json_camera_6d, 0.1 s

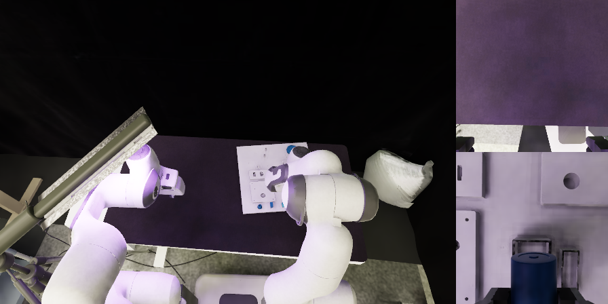R 288 163 1266, 2 58 81, 100 -8 3, 32. L -253 157 1003, 1 56 83, 100 5 -5, 78. Camera 1215, -3 -56 -83
{"right": {"position": [0.288, 0.163, 1.266], "rotation": [-0.080, -0.809, 0.582, 0.997, -0.077, 0.030], "gripper": 0.032}, "left": {"position": [-0.253, 0.157, 1.003], "rotation": [0.067, -0.827, 0.559, 0.998, 0.048, -0.049], "gripper": 0.078}}

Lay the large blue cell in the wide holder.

{"right": {"position": [0.286, 0.168, 1.281], "rotation": [-0.061, -0.825, 0.561, 0.998, -0.063, 0.016], "gripper": 0.000}, "left": {"position": [-0.253, 0.157, 1.003], "rotation": [0.067, -0.826, 0.559, 0.998, 0.048, -0.049], "gripper": 0.078}}
